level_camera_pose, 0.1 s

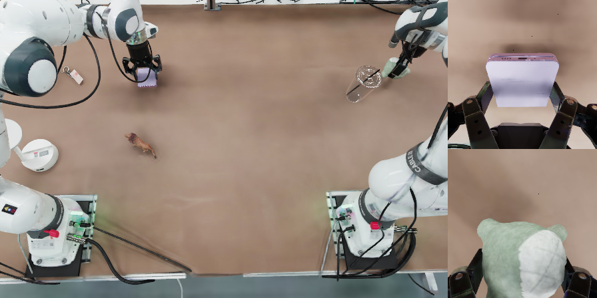R 712 959 734, -1 100 0, 53 1 85, 72. L -300 990 700, 3 96 -29, 99 1 12, 75. Camera 1035, 1 93 37, 100 -1 0
R678740433499600500553501585072 L425748425503596471599501512075

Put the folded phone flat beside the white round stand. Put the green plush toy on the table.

R678739433500600499553501585031 L425744424503596472599500512063
